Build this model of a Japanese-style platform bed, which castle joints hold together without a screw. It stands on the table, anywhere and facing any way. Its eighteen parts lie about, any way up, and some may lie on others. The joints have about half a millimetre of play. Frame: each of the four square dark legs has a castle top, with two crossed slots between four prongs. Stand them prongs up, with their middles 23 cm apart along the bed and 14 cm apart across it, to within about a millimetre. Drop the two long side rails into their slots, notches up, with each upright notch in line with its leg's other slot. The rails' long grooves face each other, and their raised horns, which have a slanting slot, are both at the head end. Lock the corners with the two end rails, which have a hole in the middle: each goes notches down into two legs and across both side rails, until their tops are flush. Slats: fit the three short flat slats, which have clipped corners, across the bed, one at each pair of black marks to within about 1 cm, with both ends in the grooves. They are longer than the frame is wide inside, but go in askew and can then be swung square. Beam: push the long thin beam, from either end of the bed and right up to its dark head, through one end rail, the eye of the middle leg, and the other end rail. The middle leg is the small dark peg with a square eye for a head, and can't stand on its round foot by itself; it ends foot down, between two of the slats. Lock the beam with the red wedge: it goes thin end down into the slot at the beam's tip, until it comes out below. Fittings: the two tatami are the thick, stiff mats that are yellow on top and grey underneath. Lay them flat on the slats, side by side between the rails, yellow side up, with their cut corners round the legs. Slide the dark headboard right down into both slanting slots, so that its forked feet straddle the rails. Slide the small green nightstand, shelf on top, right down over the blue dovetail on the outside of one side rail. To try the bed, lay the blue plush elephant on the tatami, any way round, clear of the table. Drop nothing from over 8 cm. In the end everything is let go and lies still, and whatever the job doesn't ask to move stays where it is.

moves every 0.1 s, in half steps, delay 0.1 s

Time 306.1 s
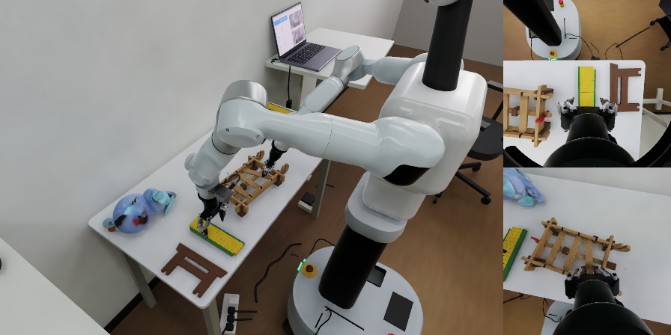C542 R512726489470594513539500592023e598624537 L465727421500600500442500419081e495579376

R501504497500512500490
R499504496500512500490
R501502497499506498490
hold
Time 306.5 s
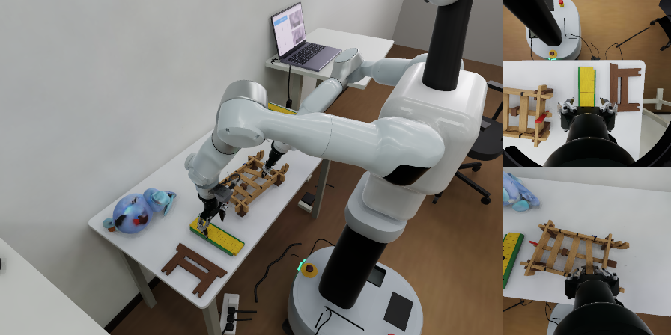C542 R511727488470594515546500589023e596626536 L465727421500600500442500419081e495579376

hold
hold
hold
R503502501500508500490
R502502499500514500490
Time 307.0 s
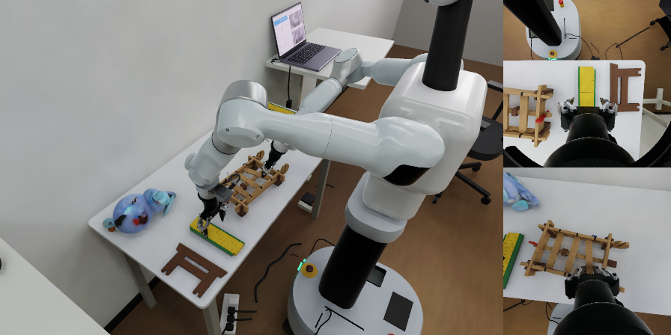C542 R511727488471594515547500588023e596626535 L465727421500600500442500419081e495579376

R501500497500516500490
R497500495500516500490
R497500495500518500490
R497500495500518500490
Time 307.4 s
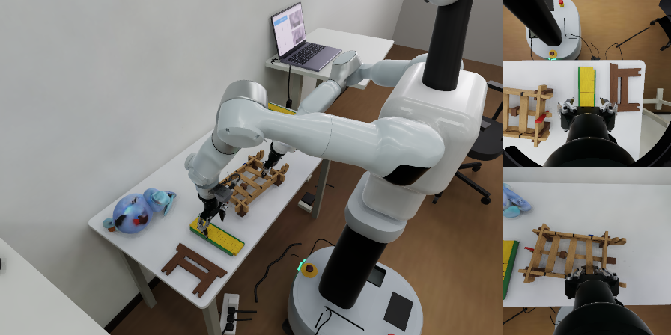C542 R512727488473595518557500582023e594628534 L465727421500600500442500419081e495579376

R498500497500516500490e482494491
R497500495500516500490e480488492
R499500498500508500490
hold
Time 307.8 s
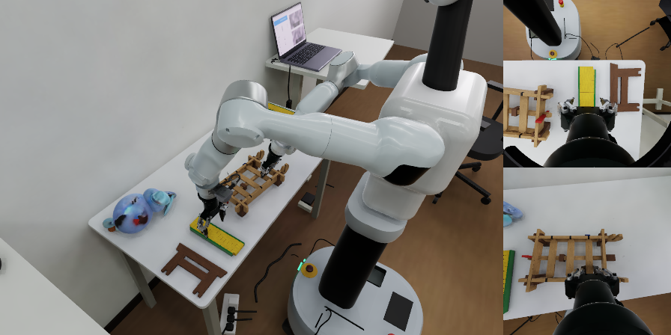C542 R511727488475595521566501575023e592628532 L465727421500600500442500419081e495579376

R499500498500500500514
R500500500500500500513
R500500500500500500512
hold
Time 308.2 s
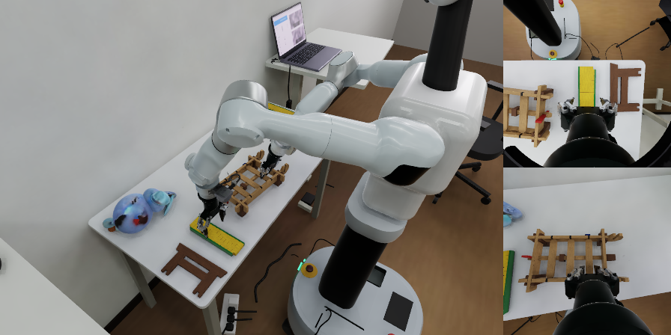C542 R511727487476595521566500575034e591627532 L465727421500600500442500419081e495579376

hold
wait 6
R503482498 L500516500
R507464496 L500532500
R507454496 L502538499
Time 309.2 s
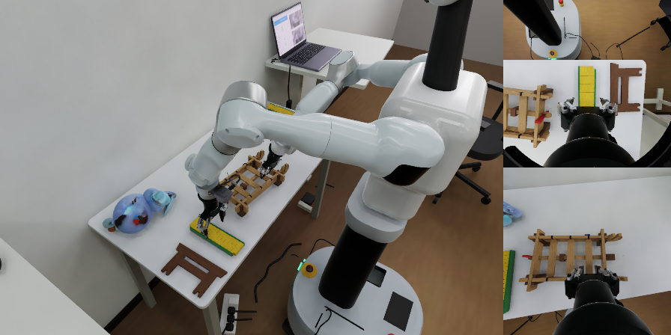C542 R512725487476595521566500575036e591626532 L465729421500600500442500419081e495580377

R505458497 L500532500
R504472499e491458508 L498520501e500508522
R502476499e489456505 L498512501e501500523
R498474504 L496506498
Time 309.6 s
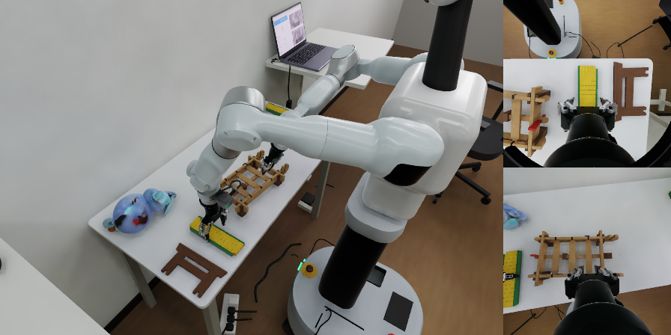C542 R513719486476595521567501574036e591622534 L465734422501600500442500419081e494584380

R497476499 L496504498
R499482498 L499506498
R500482500e494474502 L499506498
R500482500e494470502 L499506498e502498518
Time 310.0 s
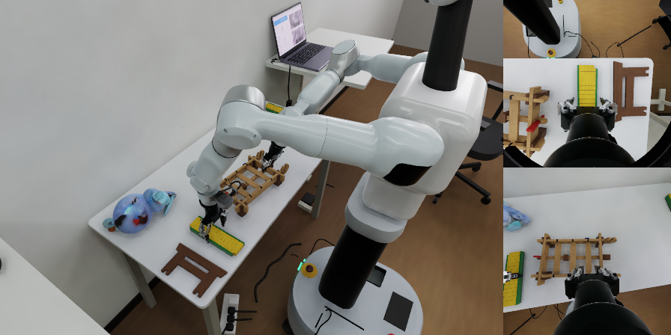C542 R513715486476595521567501575036e590617534 L465735421500600500442500419081e494584382

R497480502 L497504499e503496522
R497486499 L496502498
R501494497 L494500499
hold
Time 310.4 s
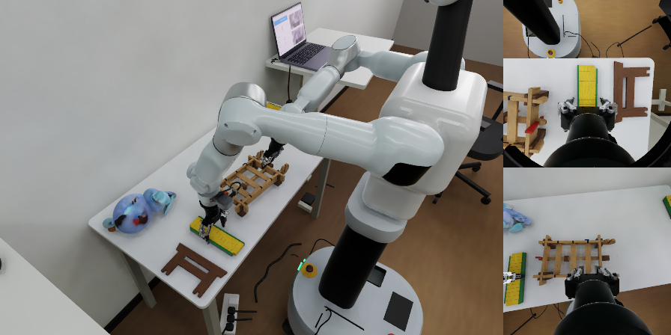C542 R513712487475595521567501575036e589614534 L465736421501600500442500419081e495584384

L498500501500500500460
L498500501500500500460
L500500500500500500460
L502500499500500500460
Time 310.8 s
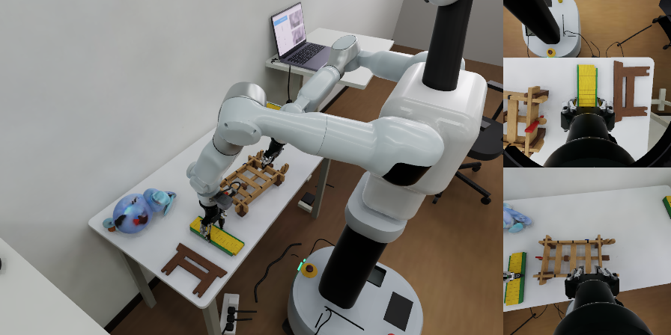C542 R513712487476595521567500575036e589614534 L465736421500600500442500419064e495584384

L502500499500500500460
L502500499500500500460
hold
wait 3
R506500530501500502540 L502472503500502500490
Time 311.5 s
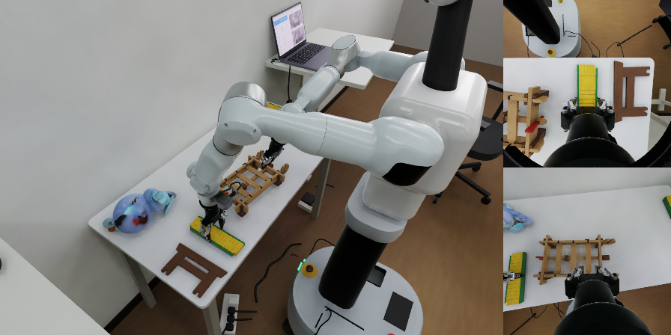C542 R513712486476595521566501575036e590614535 L465736421500600500442500419064e495583384

R513500559503498505540 L502442506500504500490
R515500565505500504536 L497444509
R517502568504502502517 L501450519501512502490
R515498572503500505506 L510452525500522500490
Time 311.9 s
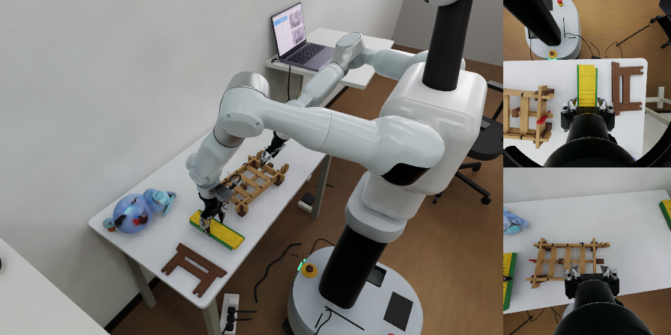C542 R515712493473594522565501576076e595612538 L465728423500600500440500420064e496578383

R519500586506502506500 L511444538500526500490e518452527
R522500586505502504500 L512444543500526500490e521450534
R521500585505502504500 L510444539500526500490
R519498586506502506500 L509444535501526502490
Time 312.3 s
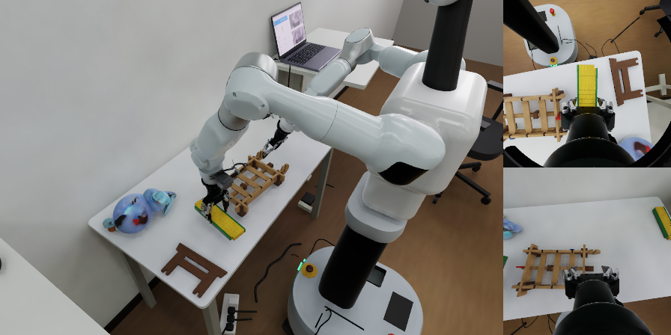C542 R517711508470592524565501576082e605610543 L468717429501600500426500433064e499569387

R521500585505500504500 L510454539501526502490
R522500584503502505500 L513464542500526500490e525466544
R522500586504502507500 L512470540500524500490e525470551
R524502585505502504500 L505478535499526503490
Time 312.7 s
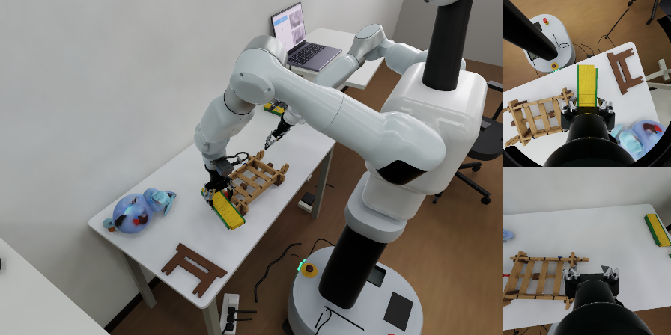C542 R520711523466590527564502577082e616608547 L471709437501600500415501447064e503563391

R524504585505502504500e563508511 L506490534501526502490
R520502588505502504500e562512509 L511496538500524500490
R525510584503502505500 L511496541500524500490e513498537
R524512585503502505500 L511498541501526502490e513498537
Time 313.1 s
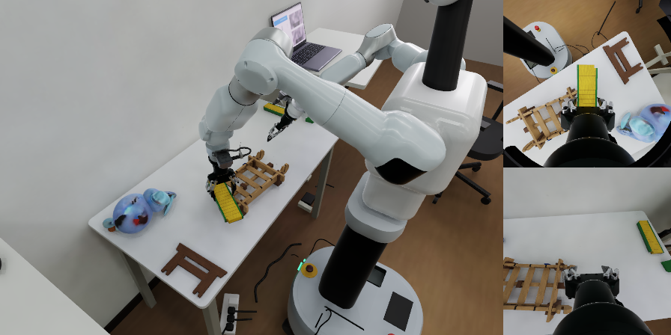C542 R523711537462588529563501578082e627608549 L474707443501600499407501463064e505561397

R526514586505504504500 L507498539501526502490
R526514586505504504500 L508498538500524500490
R526516581505502504500 L509498542501524502490
R526516586505502504500 L509498542501526502490
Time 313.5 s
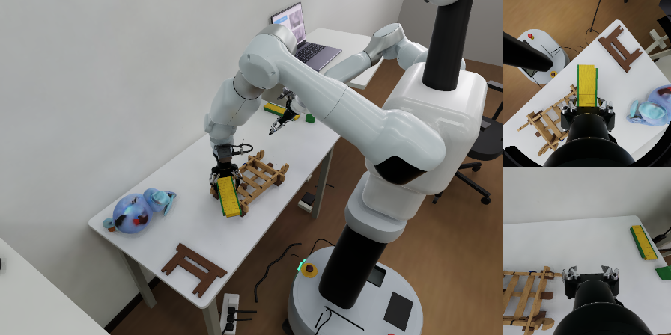C542 R525712550459586531562502578082e634608550 L476707449501600499402501478064e507561403

R528516585504500502500e540512499 L511500541500526500490
R528514585504502502500e539514498 L511500541500526500490
R525514584505504504500 L511498541501524502490e499512513
R526514581505502504500 L511498541503524501490e497512507
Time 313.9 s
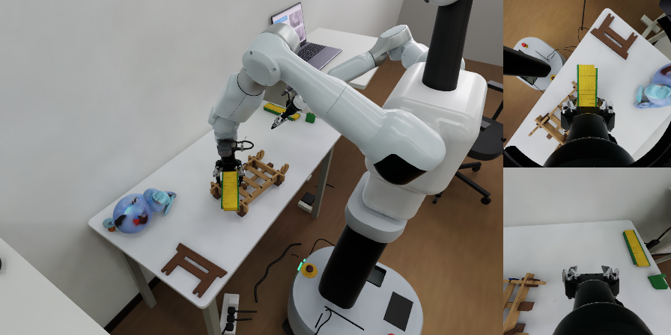C542 R528714565456584533562502579082e641609550 L479707457501600499400501497064e509562408

R527514583505500504500 L512498543502524499490
R530516584505502504500 L509498542500526500490
R530516584505502504500 L510498544501526502490e499514513
R527516583 L509498542501524502490e493518504
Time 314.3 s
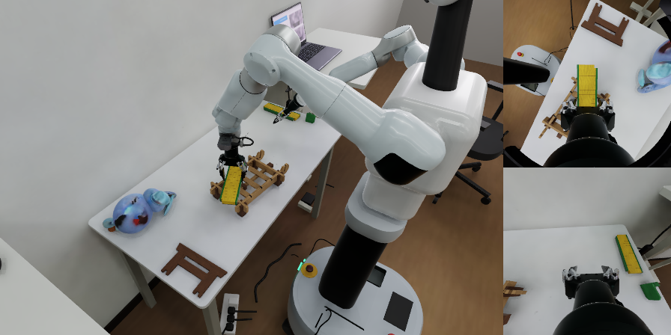C542 R531716581452580535561502579082e646610550 L482707465500600499401500517064e509564412

R528514585506502501500 L513500542502524499490
R527512583507500503500e514518496 L512498543502524499490
R527514580505500504500e514520496 L512498543502526499490
R530518581503502505500 L509498542501526502490e494520506
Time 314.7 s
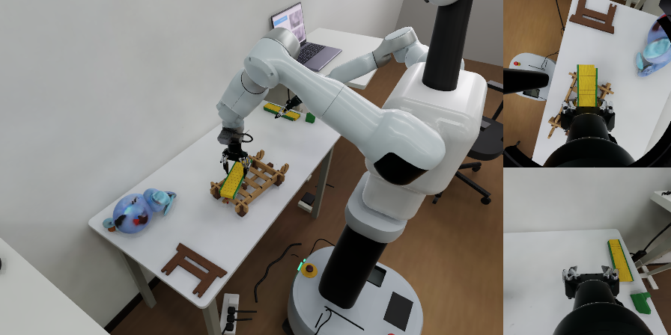C542 R534718596449578537560501580082e647611549 L485707472501600499406501534064e509567415

R529516582505502504500 L510498539501524502490e488524501
R526514581505502504500 L516500542502522499490
R524514578505500504500 L512498543502524499490
R522516576506500501500 L512504543501526502490e495528511
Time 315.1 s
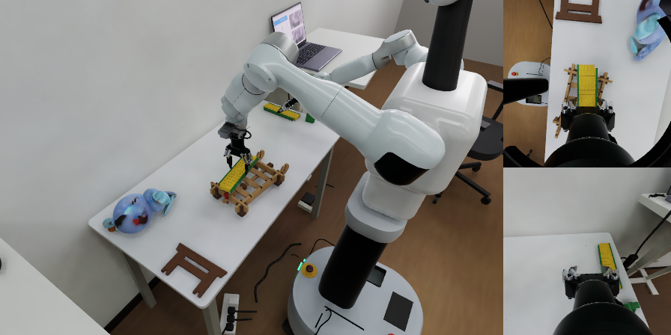C542 R538720611446574539560502580082e647614549 L487707479500600499414501551064e509571417

R523516574506500501500 L507508539501524502490e487536502
R518514563 L513512534502518496490
R518514548503500501500e491524497 L506508527502514499490
R512518535e489526495 L501516519501508502490
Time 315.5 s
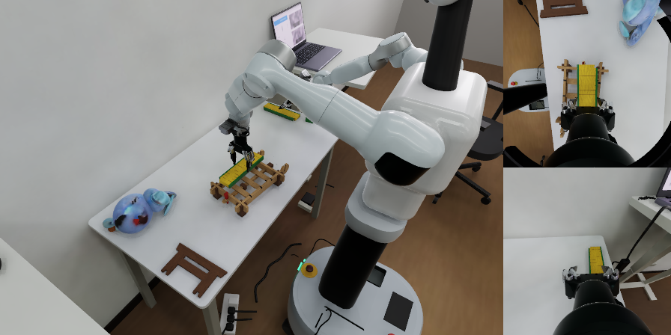C542 R541722624444572541560501580082e644616549 L489709485500600499423501564064e508576419

R508526523501500502500 L502524513501506502490e481542489
R509526518 L500528507e476548482
R506522513 L507522510
R504516514 L502516511502502499490
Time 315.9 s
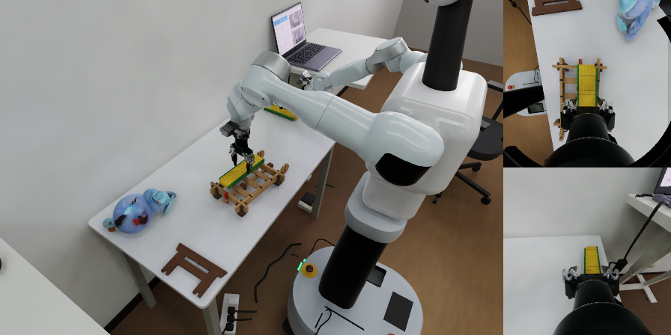C542 R542725629443571541559501580082e641620548 L490713487500600500425500567064e506582418

R505514511 L498512508
R505514511503500501500 L500514507e489530491
R505514511 L497514507500502500490e487536487
R506516508 L503514508
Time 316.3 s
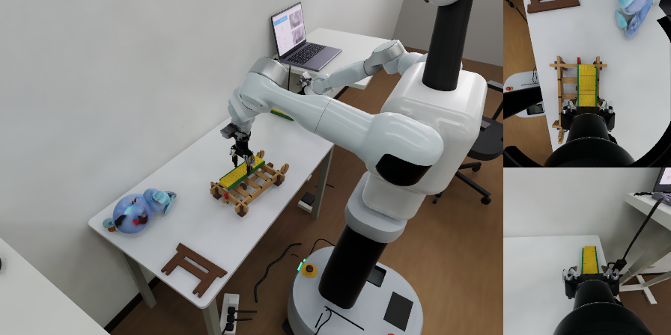C542 R543727631443571542559500580082e639622548 L490716487499600500427499568064e505585418

R503508505 L500506507
R504504502 L498500504
L496498505
L496498505
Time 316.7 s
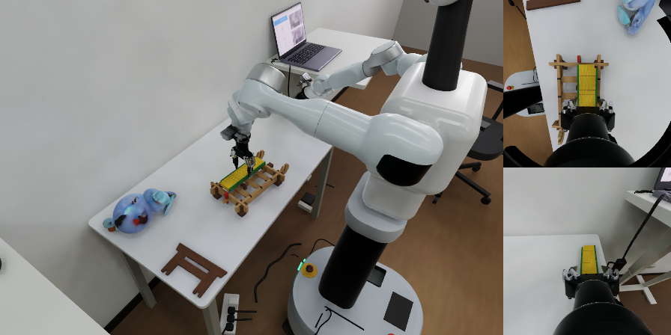C542 R543729632443571542559500580082e638623547 L491718488501600500427501568064e504589417

L496498505
hold
hold
hold
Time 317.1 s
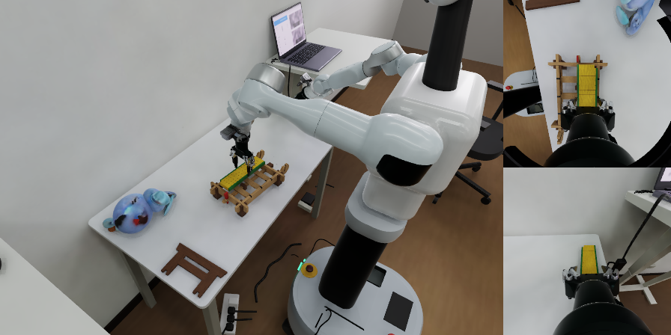C542 R543729632443571542559500580082e638623547 L490717488500600500427500568064e504589417

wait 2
L500502500
L500504500
L500506500
L500508500e491520489
L500508500e489524488
L503508498
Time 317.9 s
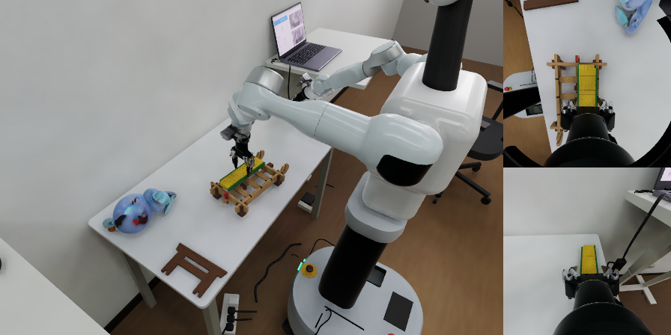C542 R543729632443571542559500580082e638623547 L490719489499600500427500568064e504591417

L499508498
L499508498
L499510498
L500510500e494520492
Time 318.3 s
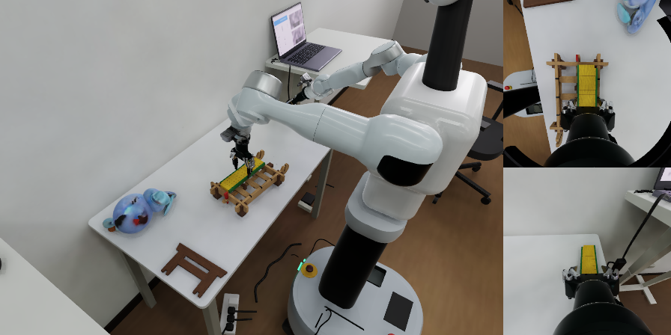C542 R543729632443571542559500580082e638623547 L490720488500600500427500568064e503593416

L500512500e494524492
L503508501
hold
L500500500
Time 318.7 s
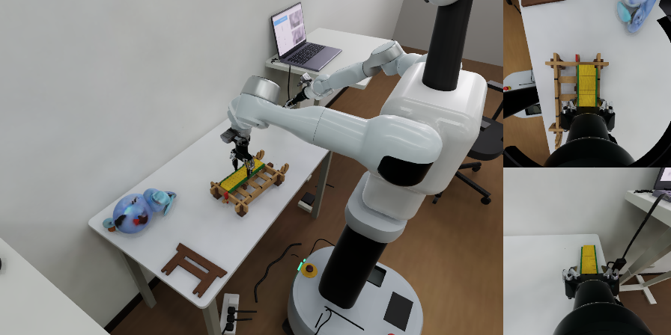C542 R543729632443571542559500580082e638623547 L490721488500600500427500568064e502596415

hold
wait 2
L500500500500500500514
L500500500500500500510
L500500500500500500509
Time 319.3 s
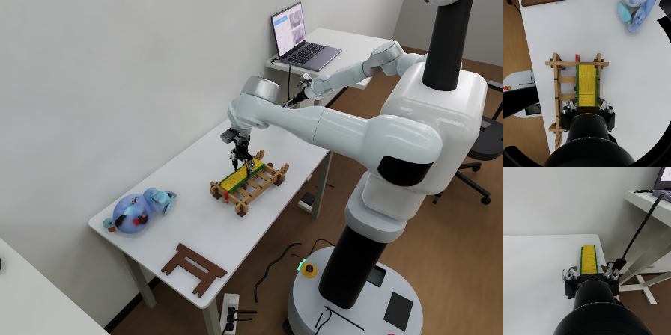C542 R543729632443571542559500580082e638623547 L490721489500600500427500568068e502596415

hold
hold
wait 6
R493514504 L500484500
R487528509 L500466500
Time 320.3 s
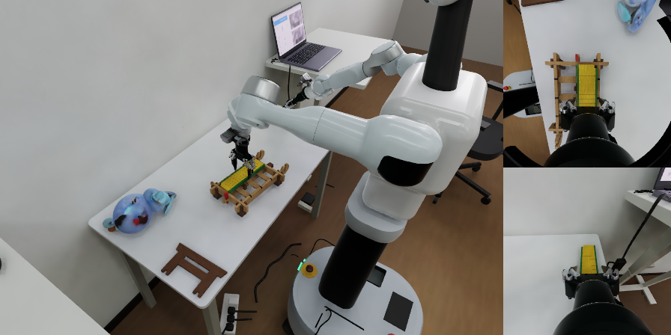C542 R543729632443571542559500580082e638624547 L490721489500600500427500568073e502595415

R480534506 L500454500
R478532500 L500456500
R483520500 L503472501
R486512497 L501478502
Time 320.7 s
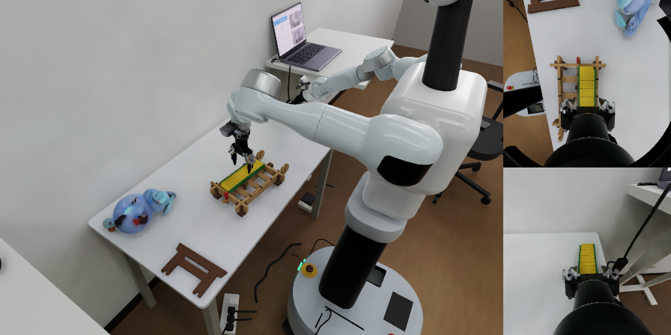C542 R542734634443571542560500580082e632628546 L490714488500600500427500568073e502591414

R489506498 L502478499e495496489
R491504497 L500478500e494496487
R492504498 L503482501
R492504498 L503484501
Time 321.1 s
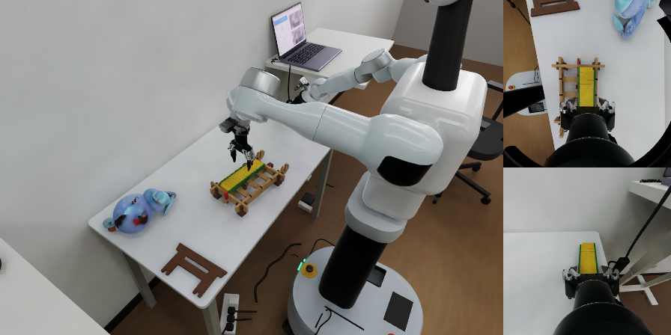C542 R541736635444571542559500580082e630630545 L490710489500600500427500568073e501589412

R492504498 L500482500
R491504497 L500482500
R491502497 L502488499
R491500497 L502494499
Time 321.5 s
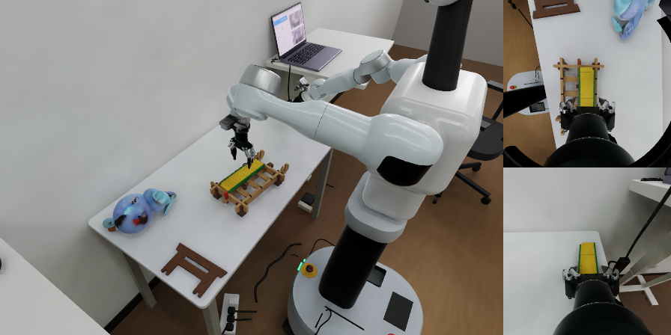C542 R541737635444571542559499580082e629631545 L490707489500600500427500568073e502587411

R493498497
R493498497498500501460
R493498497498500501460
R496500498498500501460
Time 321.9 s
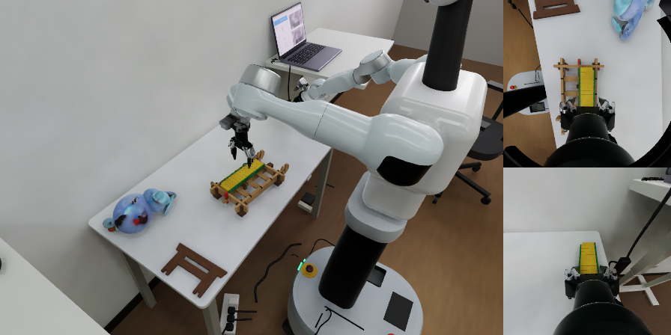C542 R540737635443571542559500580068e628631544 L490707488500600500427500568073e501587411

R497500499500500500460
R497500499500500500460
R497500499500500500460
hold
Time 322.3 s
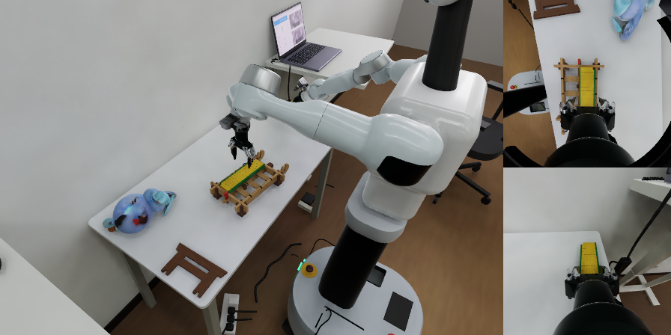C542 R540737635443571542560500580064e629630545 L490706488500600500427500568073e501587411

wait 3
R498472489500498500490 L484500480
R494444477500494500490 L471500457
R498442487 L470500460
R500458478501492502490 L473502460
R495478450501486502490 L471502457
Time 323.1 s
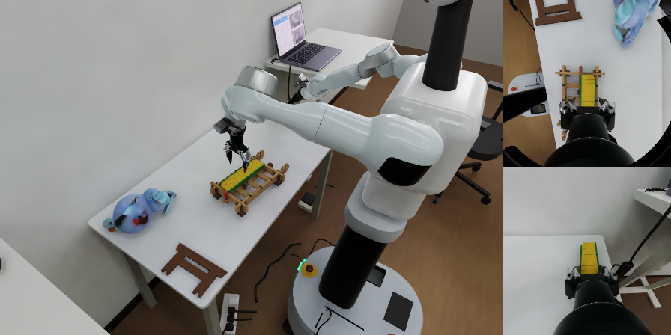C542 R538730630442571539556501583064e634625547 L486706482500600500426500568073e499585405

R488480431501482502490 L460502445
R498486461500488500490 L478500467
R497484463500490500490 L478500467
R493482450502486499490 L472502458
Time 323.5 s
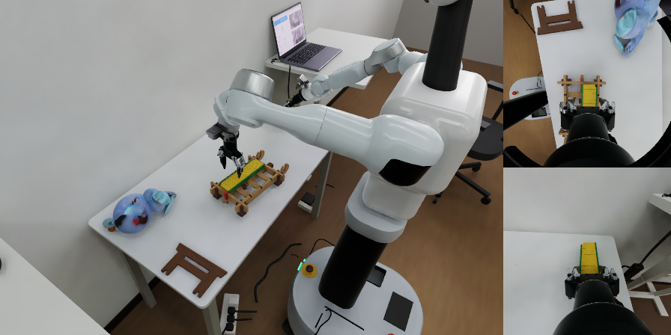C542 R535727619438571533548501588064e640621548 L480706474500600500427500568073e497584399

R485482431500482500490e536492500 L459502443
R492486460501488502490e526498499 L477502465
R493486461501490502490 L478502467
R495488446500486500490 L472502458
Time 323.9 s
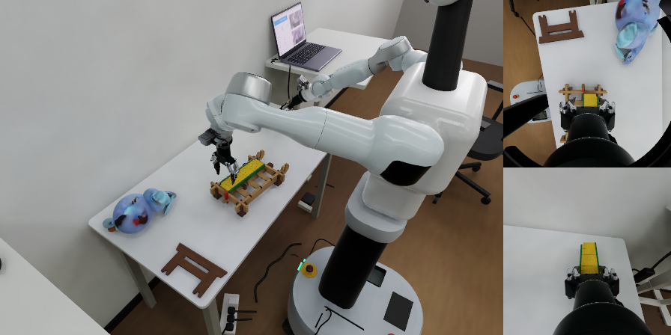C542 R533724608435571527538500592064e645619548 L475706466500600500427500568073e496583392

R486482430500482500490 L460502445
R492486460500488500490 L477500465
R492486460500488500490 L482500469
R490484446500486500490 L478502464
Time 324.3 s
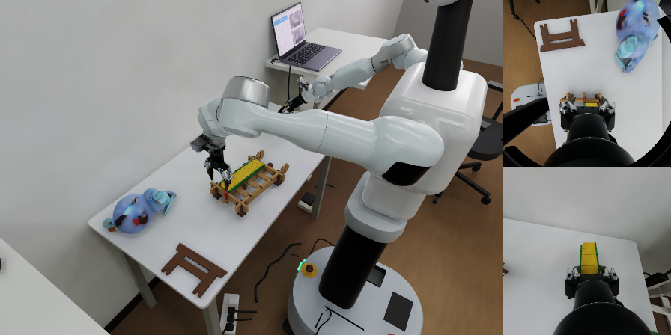C542 R530722597433571520529501596064e648617548 L469706458500600500427500568073e495582387

R485482428500482500490 L468502452
R490488456501488502490e517502496 L480502470
R491488458501488502490e515504497 L492500488
R491488443500486500490
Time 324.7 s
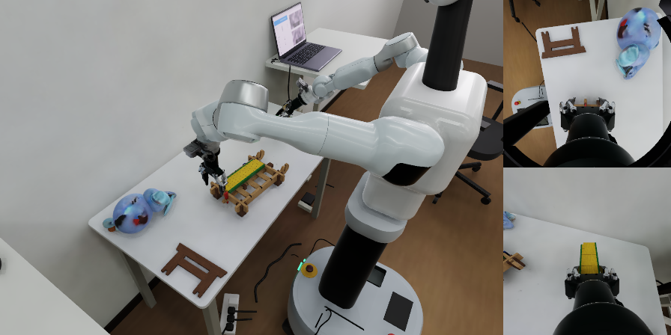C542 R527719586431571513519500598064e650616548 L465707451500600500426500568073e495582382

R486486425498482501490
R489484455498488501490
R492486460500488500490
R489484447503486501490
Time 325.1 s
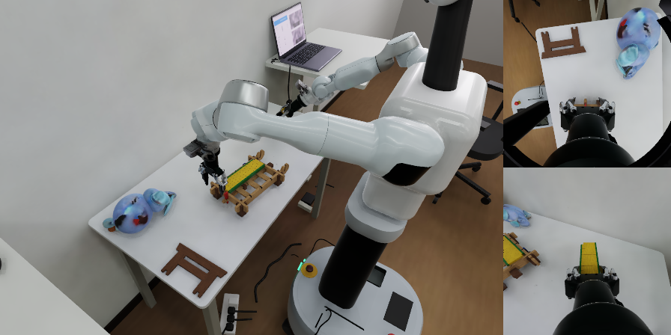C542 R525717575430571505509501600064e651615548 L465706451500600500427500568073e495582382

R483482427500482500490
R489488455500488500490
R488486457501488502490e506506498
R485486442500484500490e503508498
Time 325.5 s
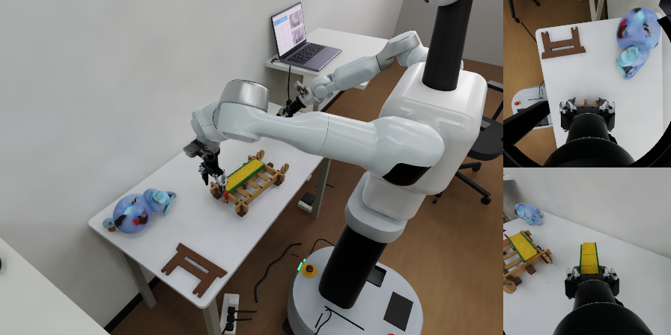C542 R523715565430571499500501600064e651614548 L465707451500600500427500568073e495582382

R483484425498482501490
R489490455498488501490
R487488451498488501490
R484484443501484502490
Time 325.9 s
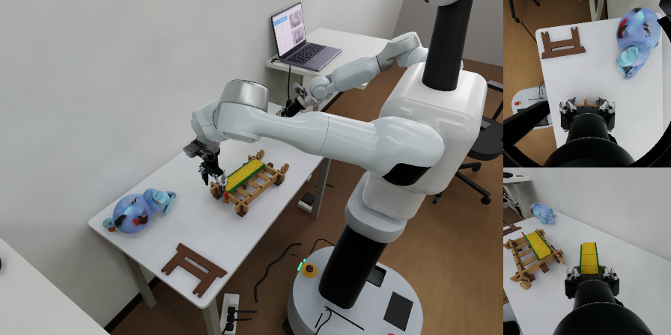C542 R520713553430571491489501599064e651615548 L465707451500600500427500568073e495582382

R479482422501480502490
R487488448500488500490
R487490448500488500490
R484490441500484500490
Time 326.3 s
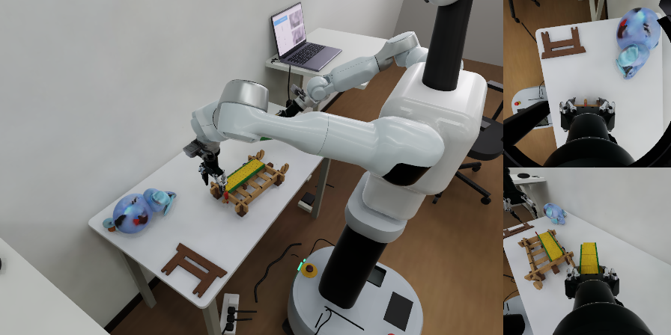C542 R517711542431571485479500598064e649615549 L465707451500600500427500568073e495582382

R481488421498478501490
R485490450499486503490e490510499
R487494451500488500490e489514498
R485498438500484500490
